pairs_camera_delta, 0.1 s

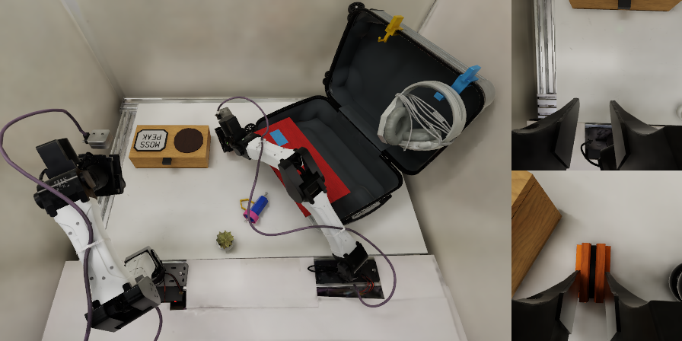R -118 -116 1148, -39 -28 88, 87 -42 25, 27. L -383 33 758, -6 -19 98, 100 -4 5, 35. Camera 950, 2 -52 -86

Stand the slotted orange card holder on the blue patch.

R: position x=+0 y=+0 z=+0 grip=-27 | L: position x=+0 y=+0 z=+0 rotation rx=+0.1 ry=+0.0 rz=+0.0 grip=+1
